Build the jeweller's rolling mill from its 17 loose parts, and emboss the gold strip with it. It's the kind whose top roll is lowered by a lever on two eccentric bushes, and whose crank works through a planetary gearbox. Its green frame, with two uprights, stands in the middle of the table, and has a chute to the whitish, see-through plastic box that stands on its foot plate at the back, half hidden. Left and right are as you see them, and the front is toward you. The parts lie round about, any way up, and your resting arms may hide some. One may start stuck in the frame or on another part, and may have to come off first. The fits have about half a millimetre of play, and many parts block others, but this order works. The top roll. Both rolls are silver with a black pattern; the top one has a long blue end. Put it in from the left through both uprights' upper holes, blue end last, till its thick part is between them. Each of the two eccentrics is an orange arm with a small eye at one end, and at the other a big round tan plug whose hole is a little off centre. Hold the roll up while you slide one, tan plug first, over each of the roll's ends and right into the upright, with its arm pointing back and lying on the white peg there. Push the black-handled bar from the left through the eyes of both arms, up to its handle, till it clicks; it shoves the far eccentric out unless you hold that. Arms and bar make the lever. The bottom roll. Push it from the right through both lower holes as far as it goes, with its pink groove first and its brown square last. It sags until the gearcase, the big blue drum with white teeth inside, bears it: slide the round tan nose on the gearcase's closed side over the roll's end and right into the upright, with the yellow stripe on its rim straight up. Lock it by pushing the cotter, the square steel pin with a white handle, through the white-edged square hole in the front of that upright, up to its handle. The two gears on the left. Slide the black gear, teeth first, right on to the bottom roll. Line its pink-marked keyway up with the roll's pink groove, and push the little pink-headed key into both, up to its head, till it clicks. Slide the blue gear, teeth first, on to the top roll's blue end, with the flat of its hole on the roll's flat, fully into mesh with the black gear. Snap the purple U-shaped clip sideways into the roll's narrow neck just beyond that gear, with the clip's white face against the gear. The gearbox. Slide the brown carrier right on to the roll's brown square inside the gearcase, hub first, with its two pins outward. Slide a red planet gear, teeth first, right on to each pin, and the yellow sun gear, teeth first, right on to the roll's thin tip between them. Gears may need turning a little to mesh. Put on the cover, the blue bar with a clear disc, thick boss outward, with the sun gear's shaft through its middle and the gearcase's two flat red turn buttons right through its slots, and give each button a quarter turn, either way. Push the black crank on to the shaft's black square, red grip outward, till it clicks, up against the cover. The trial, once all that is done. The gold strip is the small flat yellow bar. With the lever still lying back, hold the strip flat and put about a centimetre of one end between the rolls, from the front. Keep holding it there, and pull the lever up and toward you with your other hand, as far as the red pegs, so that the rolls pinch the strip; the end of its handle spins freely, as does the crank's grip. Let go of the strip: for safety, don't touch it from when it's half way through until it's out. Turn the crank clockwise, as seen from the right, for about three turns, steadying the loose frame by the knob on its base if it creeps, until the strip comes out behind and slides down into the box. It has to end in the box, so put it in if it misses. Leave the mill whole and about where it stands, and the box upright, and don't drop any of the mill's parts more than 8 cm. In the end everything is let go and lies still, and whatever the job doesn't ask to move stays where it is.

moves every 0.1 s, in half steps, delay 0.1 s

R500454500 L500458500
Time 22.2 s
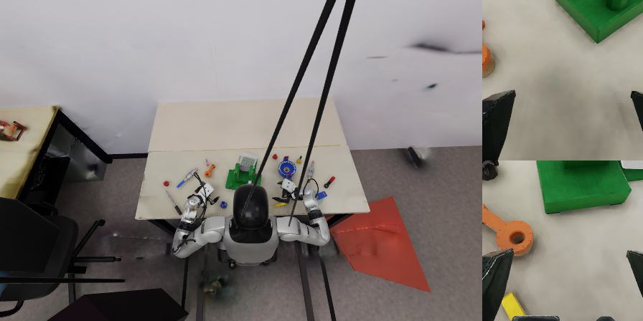C562 R542765348425559529536499593082e581736289 L460771351545563563570518431082e433738279

R502408500502502502500 L500418500
R508404499504510515500 L497398495509502493500
R516426501506518525500 L493402491518504487500
R518458503506516523500 L491432490518502487500
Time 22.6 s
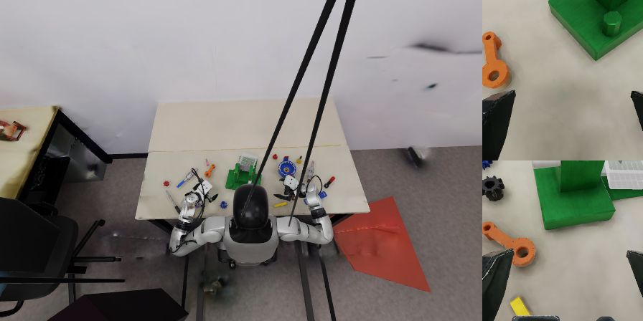C562 R543753348423554534541501591082e582734288 L459758350548560564570518431082e432736278

R522470504508518526500 L490440490525504486500
R526478504509522530500 L486444487527506482500
R532482505510526534500 L482442485534508479500
R534480506513526533500 L480442484534508477500
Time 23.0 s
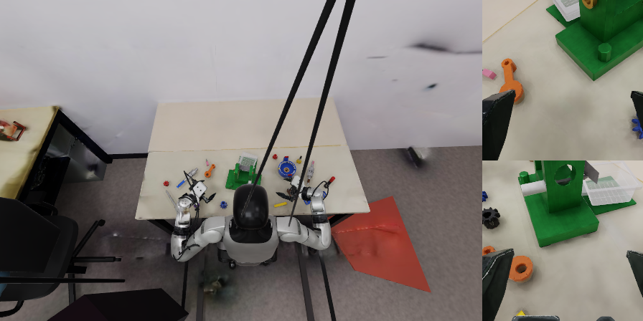C562 R547749348420538547552505585082e579738283 L457748349555544571570521432082e435738273

R532482505511524530500 L482446485532506479500
R526486502509520528500 L484454487527504482500
R522488504508516524500 L486462487523504486500
R514492500506510515500 L491476492514504490500
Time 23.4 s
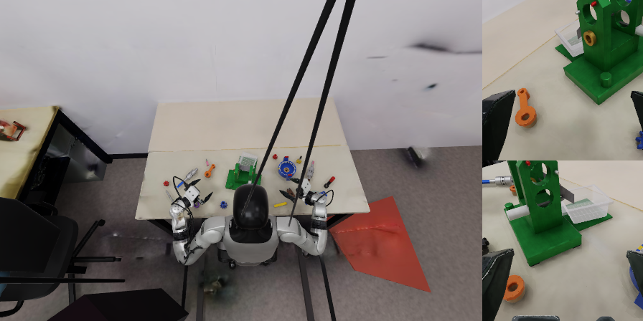C562 R551747349422522559562510578082e575742279 L455740346562525575571524434082e439741271

R512494500504508511500 L493480493512504492500
R510494500502508511500 L495482493512502492500
R510494500504510513500 L493480493512502492500
R510494500504508513500 L493480495512502492500e501500496
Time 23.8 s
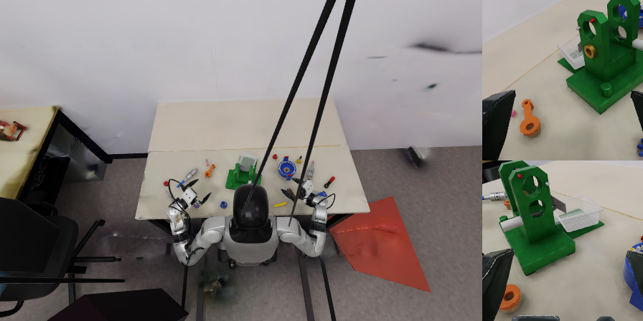C562 R552747350424516562564512575082e573744278 L454738345563518575571525434082e440742270

R510494500504508513500 L495480495512502492500
R510494500502508511500 L495480493512502492500
R506496499503506509500 L497486495507502493500
R504498499 L496490497505502495500
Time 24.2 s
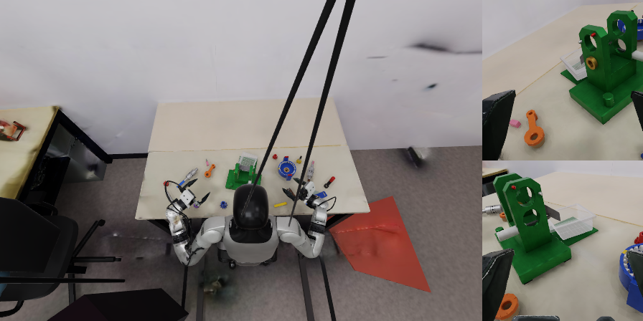C562 R554746350426510567567515572082e571745277 L453735345565511575571527435082e441742270

L498496498
L498496498
hold
hold
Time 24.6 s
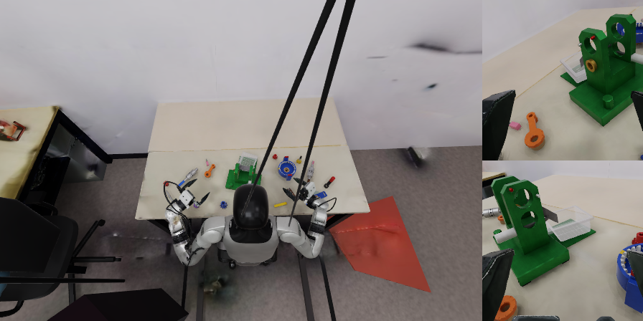C562 R554746350427509568568515572082e571745277 L453734344565509575571527435082e441742270

hold
hold
hold
hold
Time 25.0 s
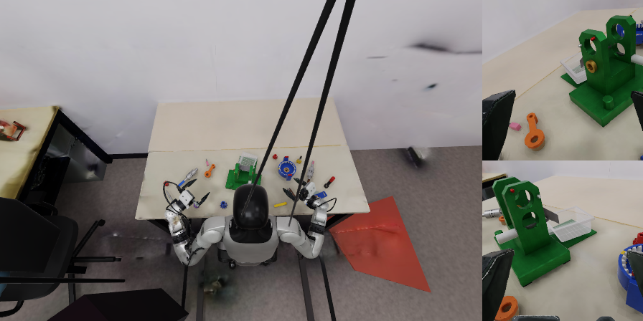C562 R554746350427509567568516572082e571745276 L453734344566509575571527435082e441742270

hold
hold
R513494474489504494500 L492502486488496498500
R527490448477508490500 L484502475476490496500
R525488449478508488500 L486502475476492496500
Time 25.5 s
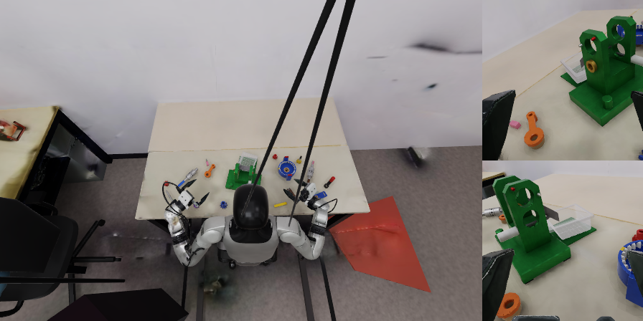C562 R556746347428513568569518570082e571743274 L452734343564511576573523435082e441741269

R527484450480508488500 L486498473476492496500
R532484443476510488500 L483500469472490495500
R531486450478508488500 L486500473476492498500
R529484450478508488500 L484498473476492496500
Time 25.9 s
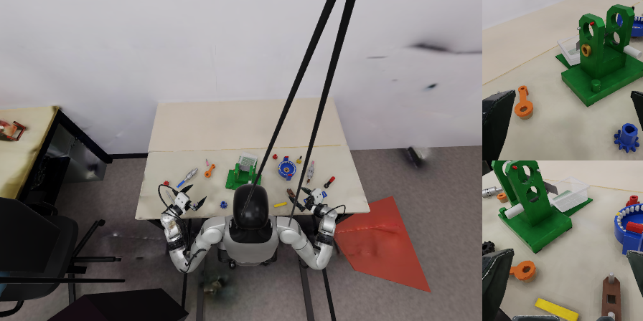C562 R561744336433528569574523563082e573735264 L449735337560521577577511437082e440736263

R534484443476510486500 L481500470474490496500
R531488449478510488500 L484502473476492496500
R533486451480510488500 L484500473476492496500
R533488451480510488500 L484502473476492496500
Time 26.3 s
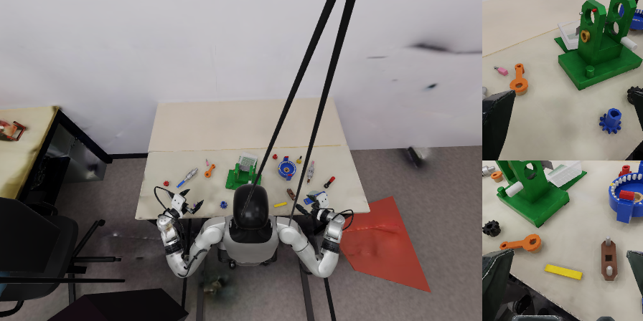C562 R566742326439542567579526556082e573727258 L446735333557530577580500441082e440730259

R533488449478510488500 L483502471476490496500
R521490469487506492500 L481502470474490496500
R512494488495504495500 L479502470474490496500
R509498497 L478502472476490496500
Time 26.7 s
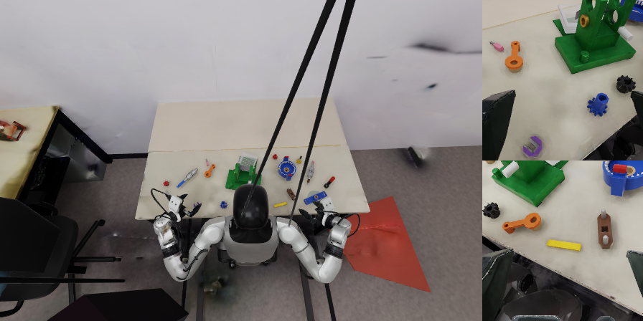C562 R570740319444552565582527550082e572722254 L443735327554541574583488446082e439724256

R508502499 L485500481484492497500
R506502499 L486500485486492500500
R507502497e501484494 L486500485486494500500
R507502497e501482494 L485502483486494498500
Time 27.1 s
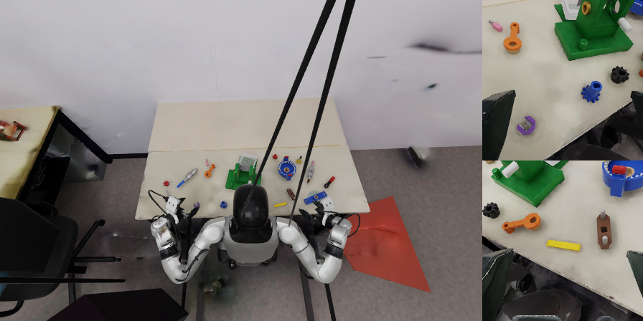C562 R570740319444552565582526550082e572721253 L442735324552546572585483450082e439721254

R506502499 L485502483486492498500
R508502501 L485502483486492498500
R508502499 L486502485486494500500
R508502499 L490500490492496501500
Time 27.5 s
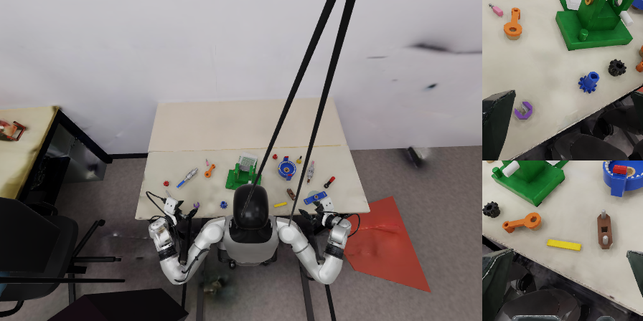C562 R570740319444552565582526551082e572720253 L440736321551551570586478453082e439718254

R506502499 L493500495496496499500
R506502499 L492500497
R508502499 L492500497
R508502499 L492502497
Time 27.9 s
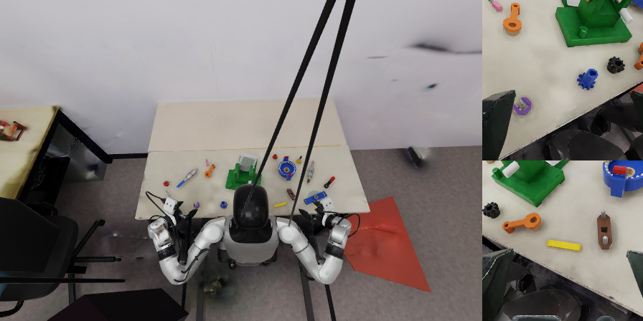C562 R570740319444552565582526551082e572720253 L440735321551552569586477454082e439717254

R508502499 L494502497
R509504497 L494502497
R509504497 L494502497
R509504497 L492502497
R509504497 L492502497
R509504497 L494502497
R509504497 L494502497
R509504497 L494502497
R506502499 L494502497
R504502499 L494502497
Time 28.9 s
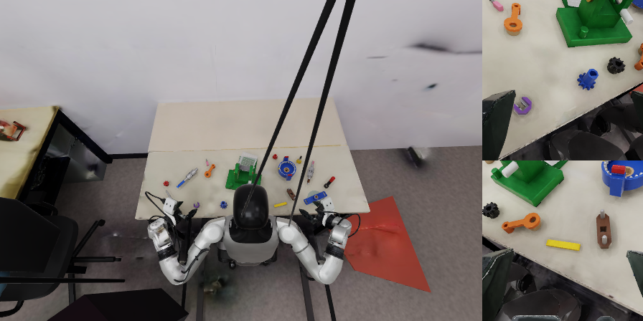C562 R570740319444552565583526550082e572720253 L440735321551552569586477454082e439717253

L494502497
L496500499
L496500499
hold
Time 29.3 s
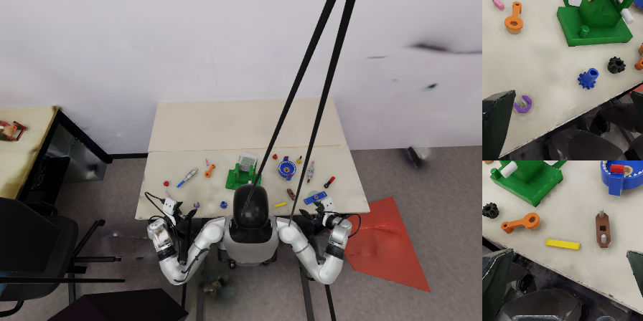C562 R570740319445552565583527549082e573720253 L439736320550552569586476455082e439716254

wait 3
R513496529503510496500 L480498523500488502500
R525492557505520493500 L460494544501478504500
R524490561505520495500 L457492548502476500500
R526490563505522495500 L453492551504474501500
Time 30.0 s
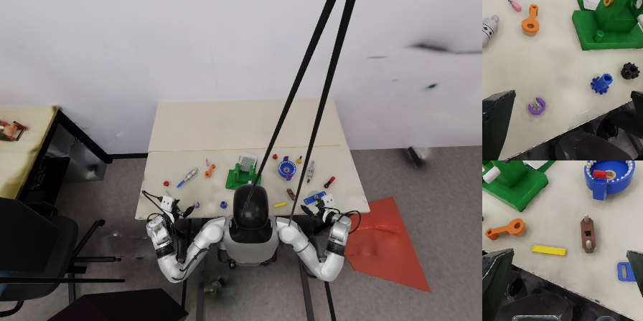C562 R573739324451554569587523544082e575720256 L435735325543553573590478462082e437716256

R529488568505526495500 L448492554504472501500
R524490563505522495500 L457492551504476501500
R526494561505524497500 L455496549502474498500
R526494561505524495500 L455496549502474498500
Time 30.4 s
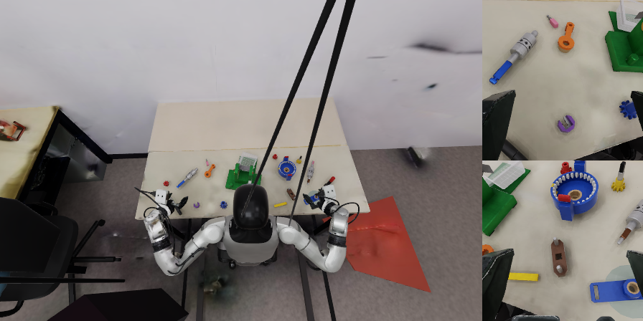C562 R578738336464554576593517532082e580721263 L426734334530552580595480477082e432717262

R524492559505522495500 L457496548502476498500
R514496537502514498500 L475498530500486500500
R511498530502510498500 L480498525500488500500
R509496530502510498500 L483496526500490500500
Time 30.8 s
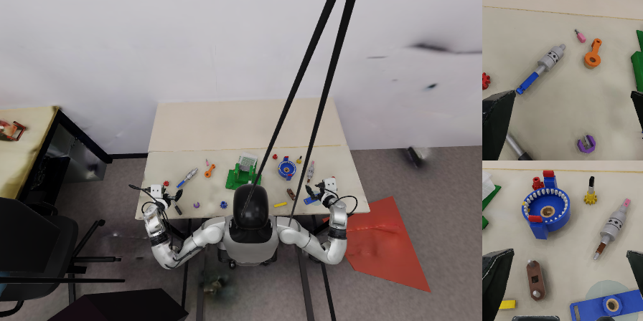C562 R583737345476553581597513520082e583722270 L419734341518552583598481490082e429718267

R509494532502508498500 L483494528502490498500
R505496527502508498500 L486496522502492498500
R506496523502506498500 L488496520502494500500
R503494521504504499500 L493496519502496500500
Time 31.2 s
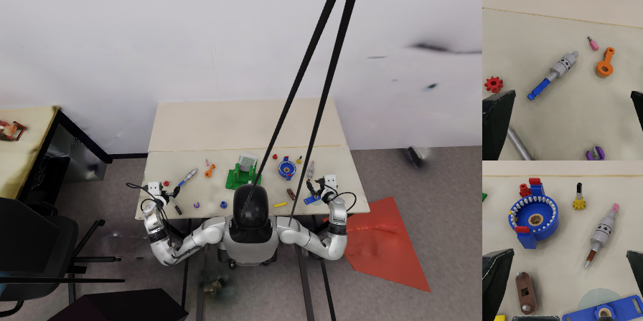C562 R585737349482553583598511514082e584723273 L415733344513552585598481497082e428718270

R503492519504504499500 L493496517502496500500
R503492519504504499500 L495496517502496500500
R503490521504504499500 L495494517502496500500
R499492516 L498494514
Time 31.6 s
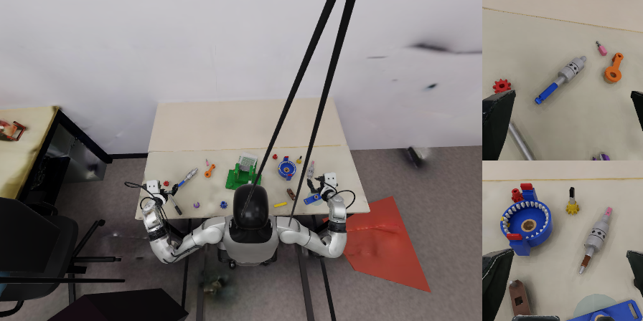C562 R586737352485553584599510512082e585723275 L413733346509552585598481500082e427718271

R496492510 L502496511
R495494505 L505496507
R495492505 L507494507
R495492505 L507494507
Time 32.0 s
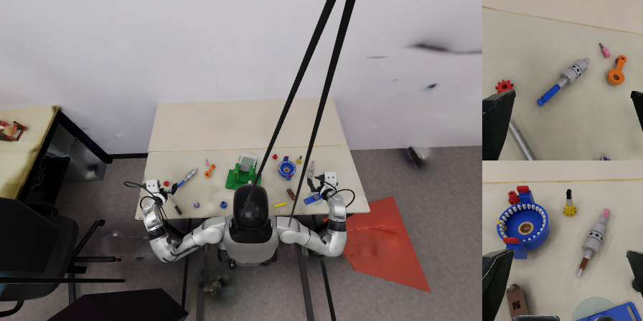C562 R586737352486553584599510510082e585723276 L412734347508552585598481502082e427718272

R495492505 L507494507
R495492505 L507494507
R495492505 L507494507
R497494504 L507492507
R498496502 L507492507
R500496502 L507492507
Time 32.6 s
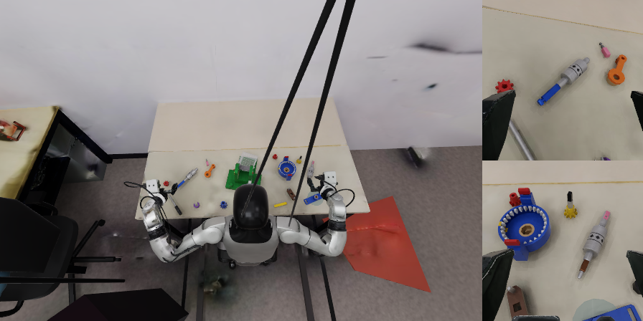C562 R586736353485552584599510511082e585723276 L412734347508552585598481502082e427718272

R500496502 L507492507
L507492507
L505494505
L504496503
hold
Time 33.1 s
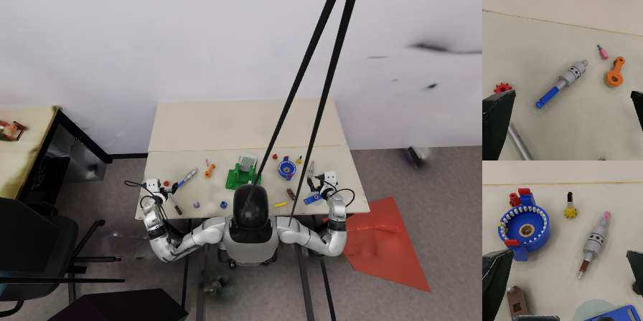C562 R586736353485552584599510511082e585722275 L413733347509551585598481501082e427718271

hold
R513494474498502498500 L492496476497498504500
R525490447497502495500 L480492450497496508500
R535488427495504493500 L471490432494494511500
R529486448499504492500 L474490451496494510500
R529486448499502492500 L476488451496496510500
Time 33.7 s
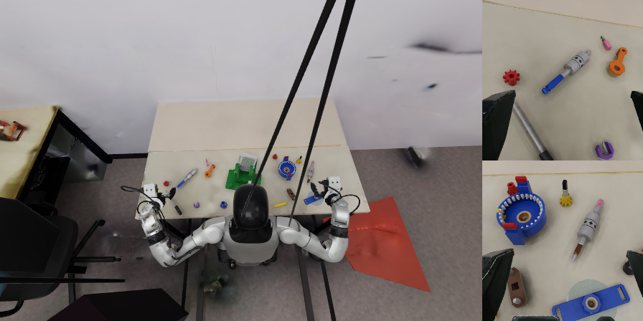C562 R590735343487554583599509510082e583721269 L410732339506554584599484503082e429716267

R533486439497502491500 L472490440496494510500
R538488429495504491500 L465492431494492511500
R531486449499504494500 L474490451496496510500
R528488456499504494500 L477490457499496508500
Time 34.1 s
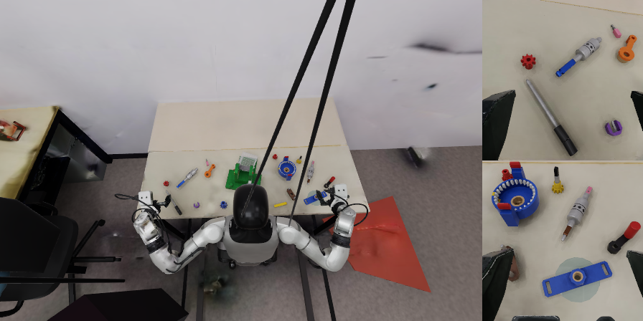C562 R594733334489556582599505510082e580718262 L407730330503556583599489504082e432713261

R525492458499504496500 L477494457499494506500
R525496458497506495500 L477496456497492506500
R522494465499504496500 L480496464497494506500
R519496471499504496500 L483498469497494506500
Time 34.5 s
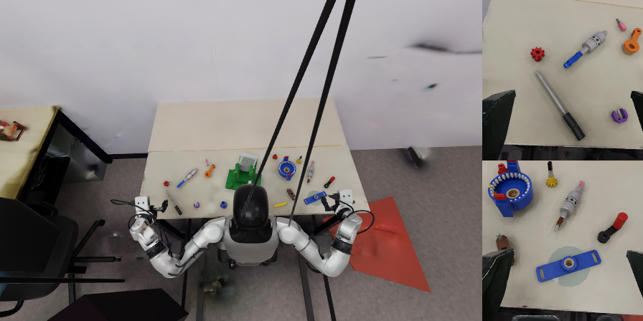C562 R597731328490556582599504509082e578717258 L405729325500557582599491506082e433712259

R517498472497504495500 L482498473497494506500
R517500474496504497500 L484500475495496503500
R516500476496504497500 L486500477495496503500
R516500476498506498500 L486500475497494504500
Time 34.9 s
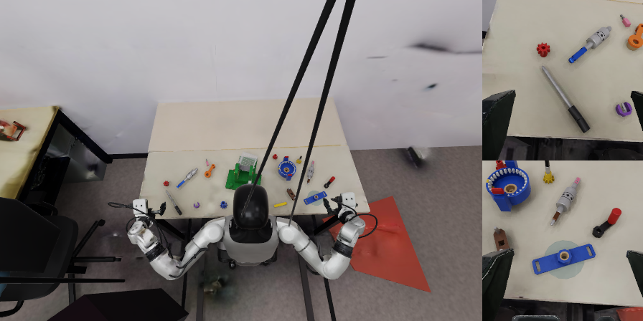C562 R599731325491557582600503509082e577716256 L403729322499557582600493506082e435711257

R514500476498506498500 L486498475497494504500
R511502482 L487500480497496504500
R508502487 L490500486
R508502489 L492502488
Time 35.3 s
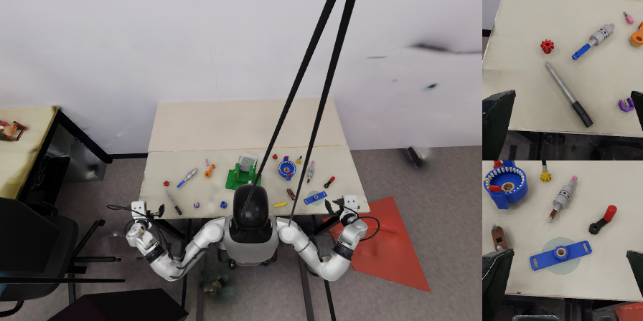C562 R600730323492557582600502509082e576716255 L402728320498558582600494507082e435711256

R508504491 L492504488
R508504491 L492504488
R508504491 L492504488498494500500
R508504491 L492504488498494500500
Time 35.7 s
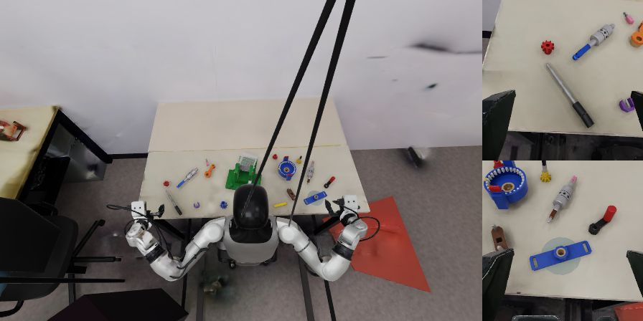C562 R600730323492557582600502508082e576716255 L402728319498558582600494507082e435711256

R508504491 L494504489
R508504491 L494504489
R506504491 L493504491
R506504491 L493502491
R506504491 L493502491
R508504491 L493502491
R508504491 L493502491
R505504493 L493502491
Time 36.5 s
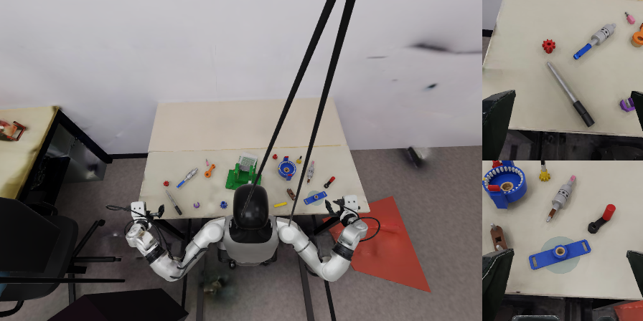C562 R600730322492557582600502508082e576716255 L402728319497558582600494508082e435711256

R505502495 L493502491
R505502495 L493502491
R505502495 L495502493
R503502494 L495502493
R503502494 L495502493
R503502496 L495502493
R503502496 L495502493
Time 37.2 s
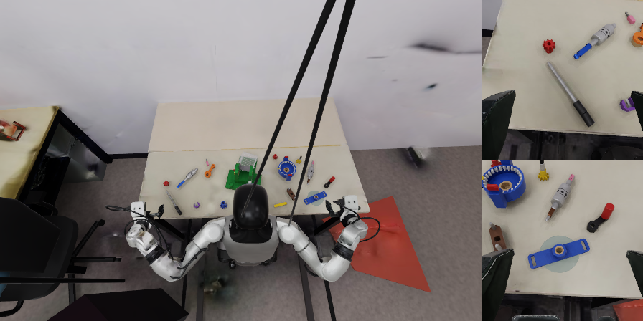C562 R600730322493557582600502507082e575715255 L402728319497558582599494508082e435711256

R503502496 L495502493
R503502496 L497502493
R503502494 L497502493
R503502496 L497502495
R503502496 L497500495
R503502496 L497500495
R503502496 L494522513500512512500
R503502496 L493546529500524522500
R503502496 L495560542501534529500
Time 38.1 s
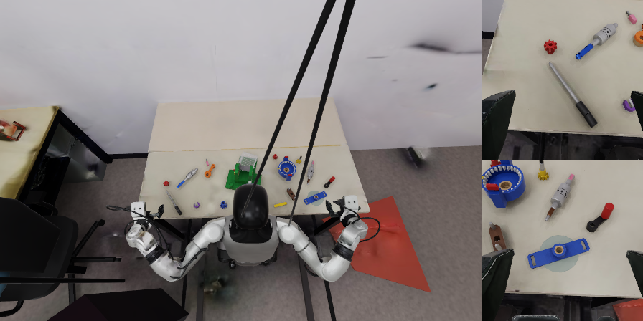C562 R600730322493557582600502507082e575715255 L401731321498556583600500503082e435713257

L500560545501536531500
L509556544503536531500
L515552545503538531500
L523544546503538529460
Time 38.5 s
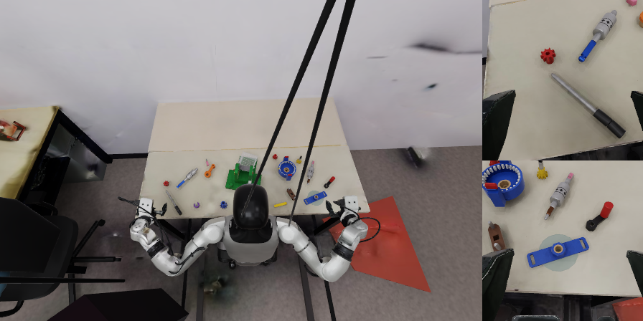C562 R601730322494558582600501507082e575715255 L402740329506553584597517482082e433719262

L527540545503538529460
L537534547505540527462
L542530550507540528481
L548524549507540528493
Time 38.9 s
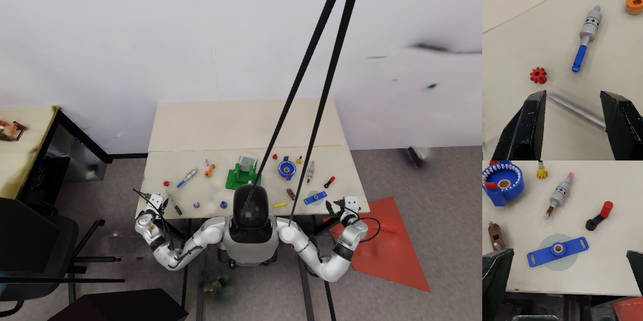C562 R601730322494558582600502507082e575715255 L406746338517551584586534462031e431724267

L552518550509540528500
L559512549509540528500
L563510547509542528500
L567508546509542528500
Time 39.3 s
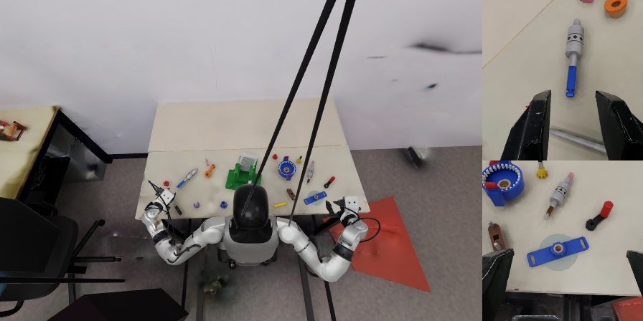C562 R601730322494558582600502507082e575715255 L414749345526551582572547449031e430727271

L570506544512542526500
L572506541512542526500
L575504537512542526500
L579502534511542528500
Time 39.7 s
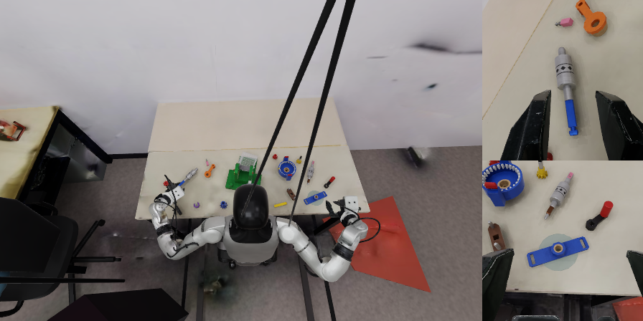C562 R601730322494558582600502507082e575715255 L426750353538550578547562437031e429729277

L580502530511542528500
L583500526513542529500
L585500523513542529500
L588498517513540529500
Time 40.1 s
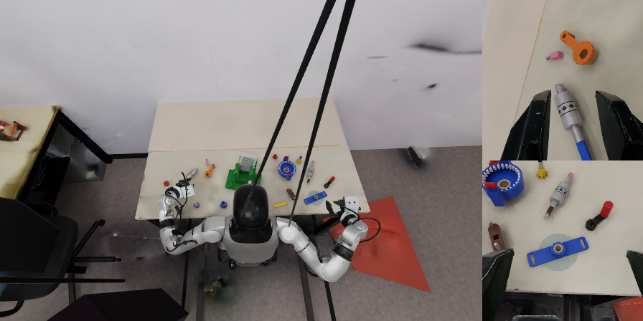C562 R601730322494558582600502507082e575715255 L437750357546552572524571434031e428730281

L591498514514540527500
L592498508514540527500
L590498505516542527500
L587500501518540525500
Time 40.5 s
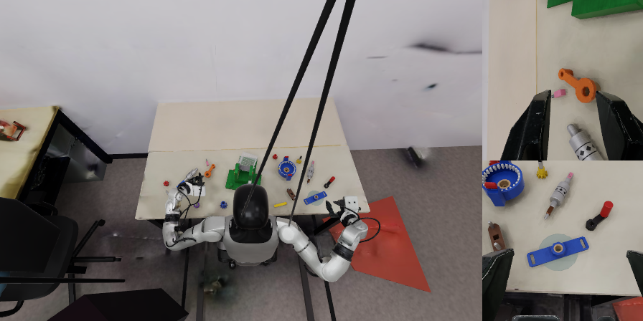C562 R601730322494558582600502507082e575715255 L451750360553554565497578437031e427730285

L586504496518540525500
L587506492520540524500
L585506490520542524500
L584508486521542522500
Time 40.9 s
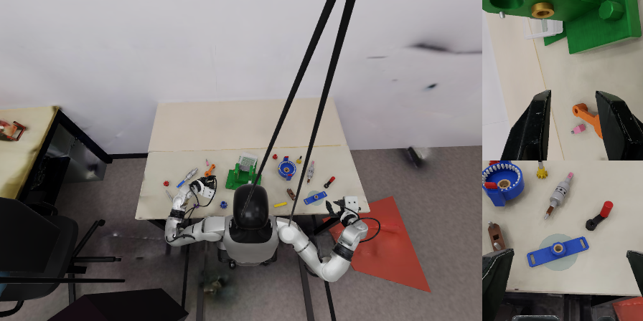C562 R601730322494558582600502507082e575715255 L464750360559556558473582450031e427731289

L582508484521540522500
L580510481523540522500
L580510481523540520500
L580512481523542520500
